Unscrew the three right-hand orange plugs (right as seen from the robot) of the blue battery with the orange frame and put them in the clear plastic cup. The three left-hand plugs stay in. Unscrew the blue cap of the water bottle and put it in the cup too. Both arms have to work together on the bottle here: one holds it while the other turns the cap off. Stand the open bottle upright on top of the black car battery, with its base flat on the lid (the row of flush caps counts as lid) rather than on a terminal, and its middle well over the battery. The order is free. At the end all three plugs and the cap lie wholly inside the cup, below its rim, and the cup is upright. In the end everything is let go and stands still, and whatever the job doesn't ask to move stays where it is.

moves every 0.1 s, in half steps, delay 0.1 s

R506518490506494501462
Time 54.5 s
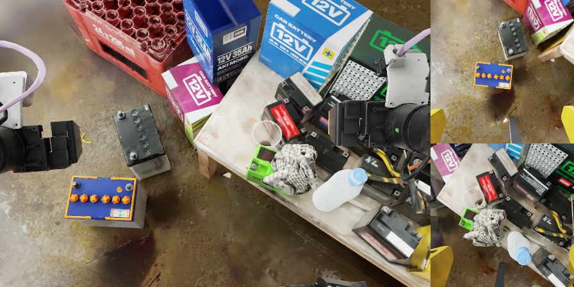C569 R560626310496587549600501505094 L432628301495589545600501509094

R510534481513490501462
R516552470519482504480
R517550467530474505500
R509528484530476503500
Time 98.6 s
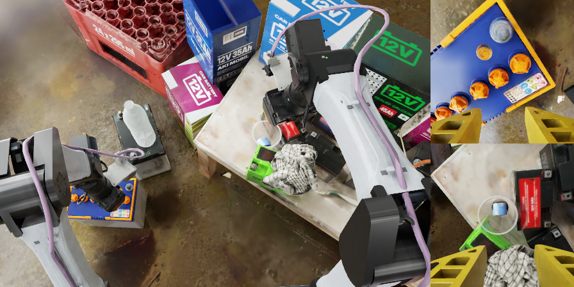C569 R537668335490597522593501536038 L428742302500600497577498436035

R547430473511528502500 L500508508504536501500
R557440472511532502500 L500508508504538501500
R565448468510536500500 L498508509504538501500
R566454468510536500500 L500508508504538499500
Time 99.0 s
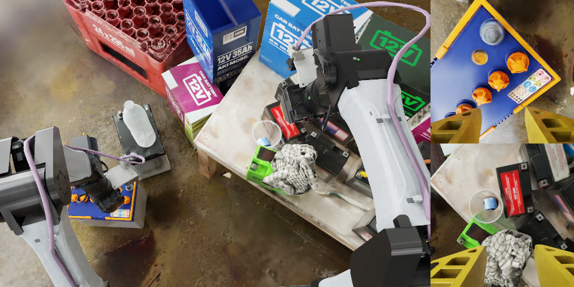C569 R546660332493596527598501522038 L428743302500600497564498424035

R572458465510536500500 L501510506504540499500
R573460462510538500500 L500508508504540499500
R571464463508536500500 L500508508504540499500
R573464462508536500500 L500510508504540499500
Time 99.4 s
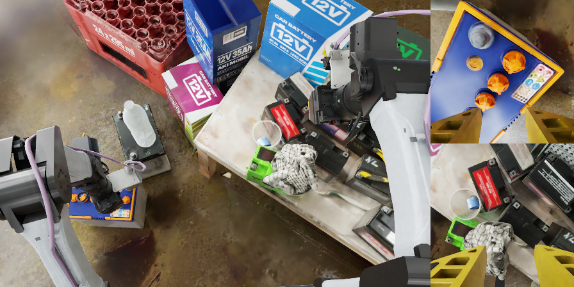C569 R558655327499595532600500503038 L428745302500600497549498413035

R573464462510536500500 L500510508504542499500
R569466463510534500500 L499510506504538499500
R569464463510536500500 L501510506504542499500
R568464466510534498500 L499510506504546499500
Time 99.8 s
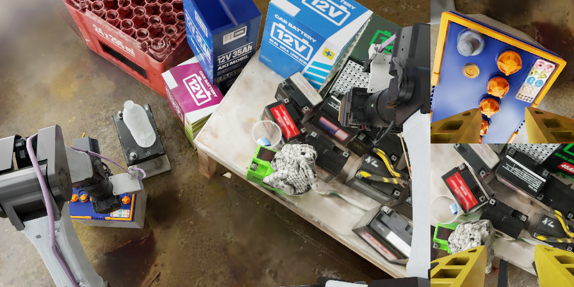C569 R571651323505594535599500485038 L428746303500600498532498405035

R551470472508528498500 L499508506504538499500
R546468475510524498500 L501508506502542500500
R538464479510522498500 L499508506502542500500
R533464482512520497500 L499508506502536500500
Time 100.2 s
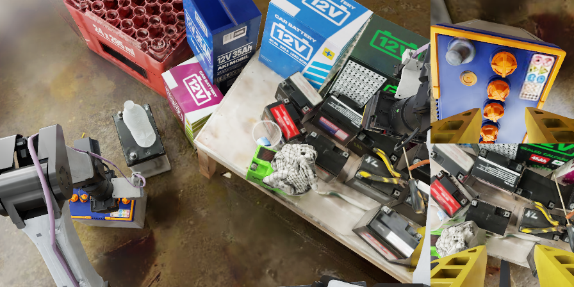C569 R580649319509594534596500472038 L427747303500600498512498401035

R528462487512516497500 L501510504502542500500
R524462490512514497500 L502512501502546500500
R517462492512510497500 L502508501503536497500
R507466496512508497500 L503512503503524497500
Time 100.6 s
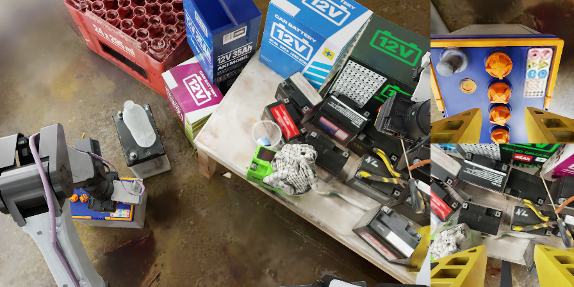C569 R584648317512593534594501465038 L427748303499600498493498400035

R500470498510504498500 L501516504503514497500
R498472499510504498500 L502520501501508498500
R498472499510504498500 L502518501
R498472499510504498500 L503516503
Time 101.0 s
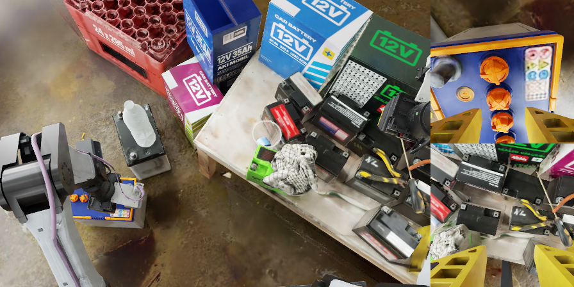C569 R584648317512593534594501465038 L427751303500600498487498401035

R498472499510502498500 L501518504
R498472500511502495500 L501516504
R500472500511502495500 L502510501
R500470500511502495500 L502504501
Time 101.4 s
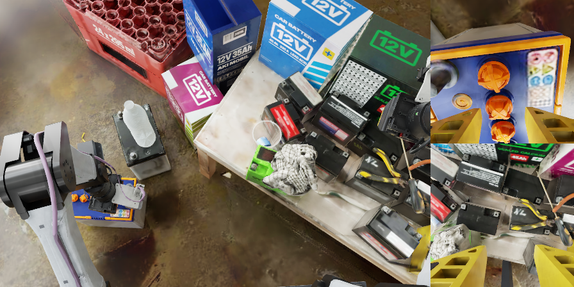C569 R584648317512593534593501465038 L427753303500600498487498401035

R498472500509502496500 L503502503
R498472500509502496500
R500472500509502496500
R500472500509502496500
R500472500509502496500
R498472500510502498500
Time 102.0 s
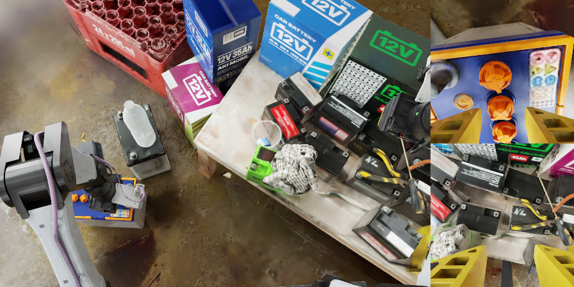C569 R584648317512593534593501465038 L427753303499600499487498401035

R500472500509502496500
R498474500510502498500 L503502497
R498478500508502498500 L503502497
R500480500508502498500 L503500497
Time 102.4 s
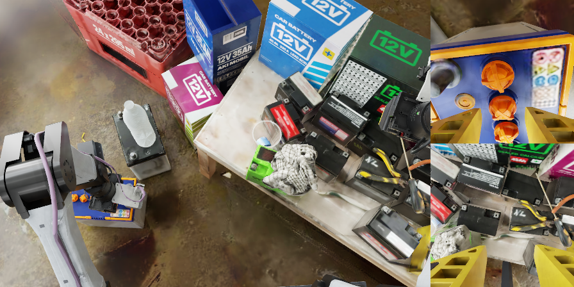C569 R584647317512593535593501465038 L427753304499600499487499401035

R498480500508502498500 L503500497
R498480500508502498500 L503500497
R500480500508502498500 L503500497
R498480500508502498500 L503500497
R498480500508502498500 L503500497
R498480500508502498500 L501500496
R498480500508502498500 L501500496
R498480500508502498500 L501500496
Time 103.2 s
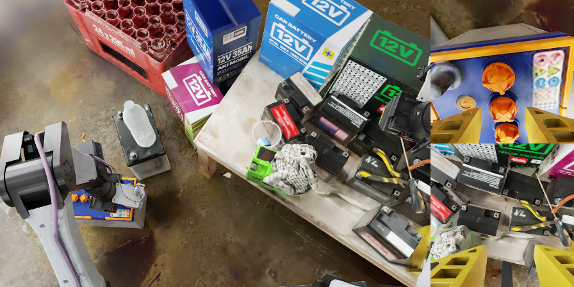C569 R584647317512593535593501464038 L427753304500600499487499401035

R500482500508502498500
R500488502
R500496502
hold
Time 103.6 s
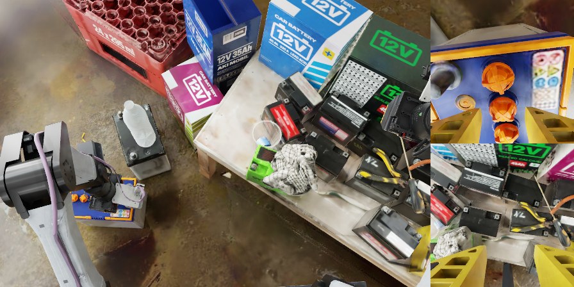C569 R584644317513592537593501464038 L427753304500600499487499401035

R501500504
R501500504
R501500504
R501500504 L500500500500500500494
R501500504 L500500500500500500494
R501500504 L500500500500500500488
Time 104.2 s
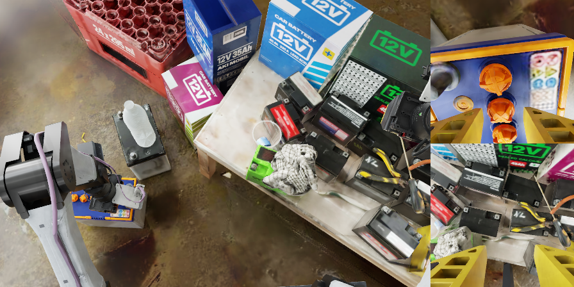C569 R584644317513592537593501464038 L427754303500600499487499401030

R501500504 L500500500500500500488
L500500500500500500488
L500500498500500500489
L499500496498500500491
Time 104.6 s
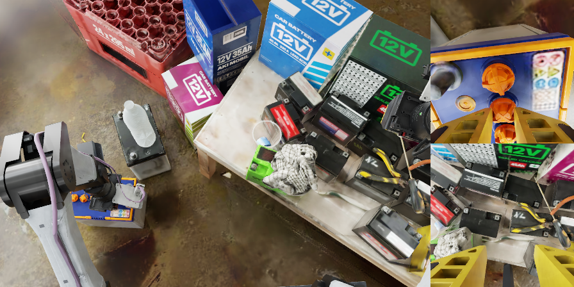C569 R584644317514592538593501464038 L427754304501600500487500401017

L499500496498500500491
L499500496498500500494
L499500496498500500494
L499500496498492500504
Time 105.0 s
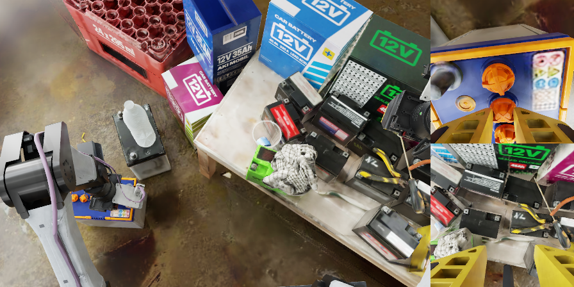C569 R584644317514591538593501464038 L427754304501600500487500401017

L500500498498484500500
L499498496498468500500
L500498498498452500500
L499498496498442500500
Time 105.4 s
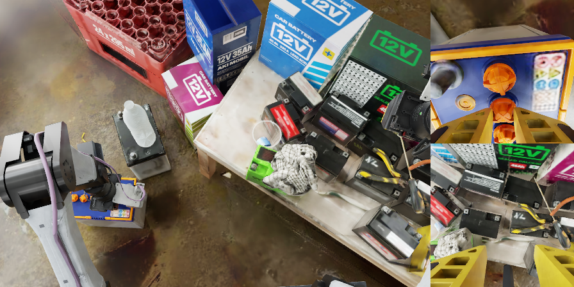C569 R584644317514591538593501464038 L428754304501600500495500400017

L500498498498438500500
L500496498498436500500
L500496498498434500500
L500496498498434500500
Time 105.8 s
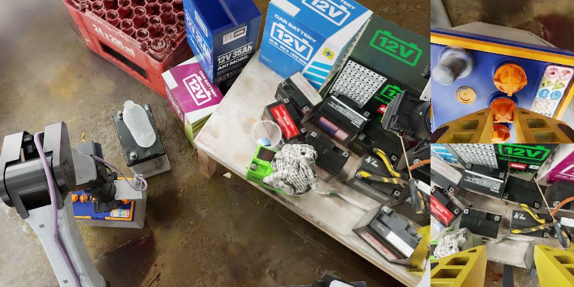C569 R584644317514591538593501464038 L428754304500600500523499403017

L500496498498434500500
L500496498498434500500
L500494498498434500500
L500494498498434500500
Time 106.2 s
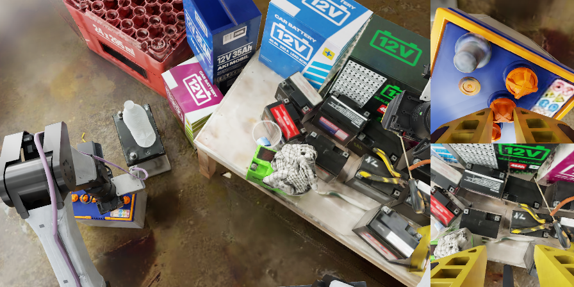C569 R584644317514591538593501464038 L428754303500600499551499414017

L500494498498434500500
L498494499498436500500
L498492499498436500500
L500492498498434500500
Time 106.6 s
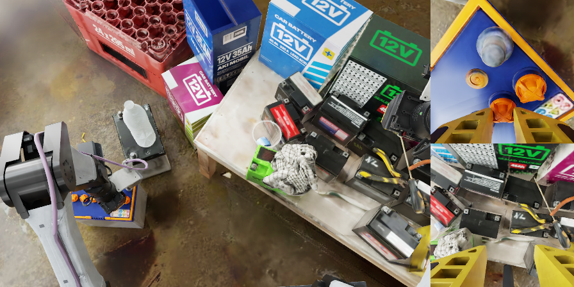C569 R584644317514591538593501464038 L428753304500600499573499431017

L498492499498432500500
L498492499498432500500
L498492499499432502500
L498492499499434502500
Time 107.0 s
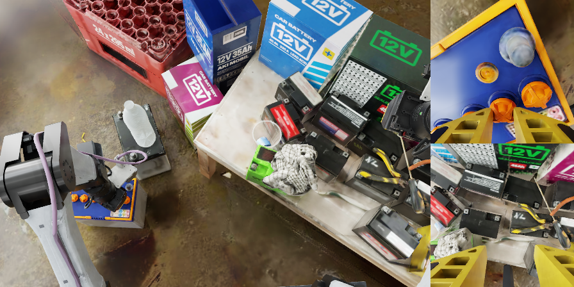C569 R584644317514591538593501464038 L428753304500600499590499456017

L498492499499434502500
L498492499499450502500
L498492499499468502500
L498494499499482502500
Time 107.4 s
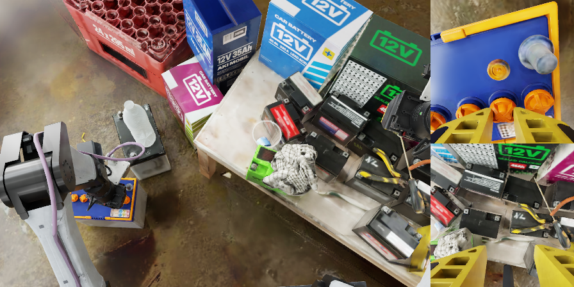C569 R584644317514591538593501464038 L428753304501600499598499478017

L498494499499488502500
L498494499499492502500
L498494499499494502500
L498494499
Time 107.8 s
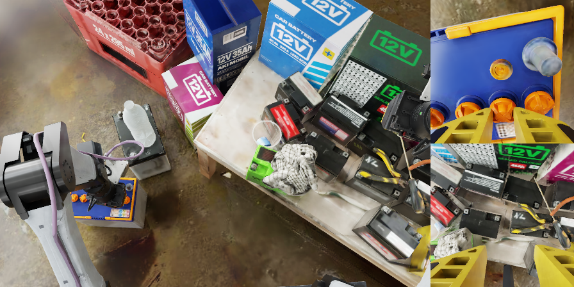C569 R584644317514591538593501464038 L428753304501600499598499481017

L498494499
L498476499
L498458499
L498428499500498502500
L498406499502502500500
L518386514506506501500
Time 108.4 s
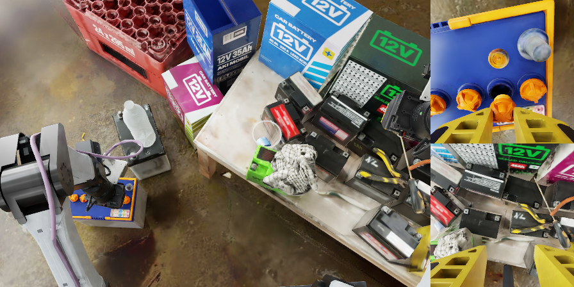C569 R584644317514591538593501464038 L429746302501600497598498481017

L537376528510510500500
L571382533510514500500
L598392533508516498500
L612404529505514497500
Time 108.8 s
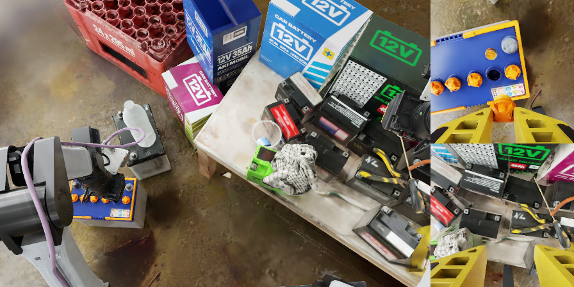C569 R584644317514591538593501464038 L437729307501600503596500473017

L609406528505510495500
L606400539509506496500
L606394547514506497500
L608392549514506497500
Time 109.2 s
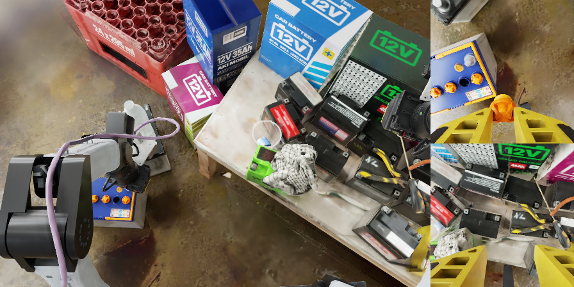C569 R584644317514591538593501464038 L455717310503600503593498463017

L609394544511506495500
L607394543511506495500
L606394541511506495500
L610392538513506495500
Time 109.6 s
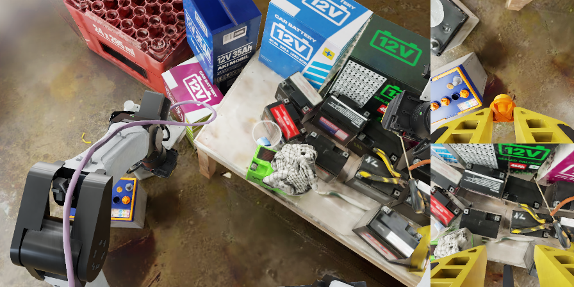C569 R584644317514591538593501464038 L472704316505600506590498456017

L611392538513508495500
L602410534511506495500
L591428530510506498500
L582450526506504499500
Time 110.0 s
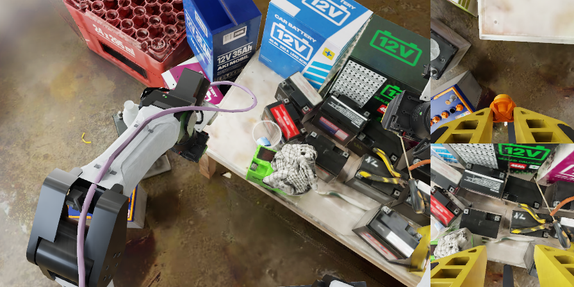C569 R584644317514591538593501464038 L490690322509599513586498449017

L553474514
L558478519504502501500
L567478523506502501500
L586472535510506498500
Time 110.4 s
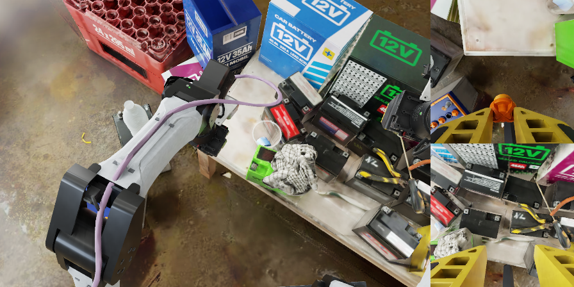C569 R584644317514591538593501464038 L498688324509599510584498446017

L568476529512504497500
L566480528512504497500
L568488529510502500500
L579490537512504499500
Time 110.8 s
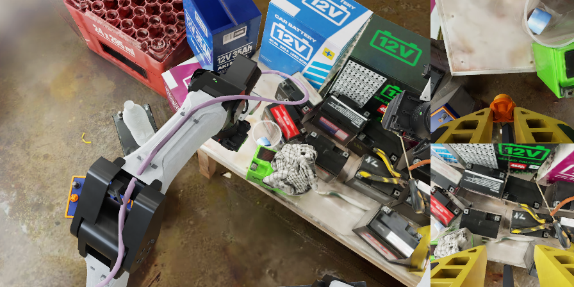C569 R584644317514591538593501463038 L509687327511599511582497442017

L584492534512504499500
L574490528512504499500
L562488529512502499500
L540488523510500500500
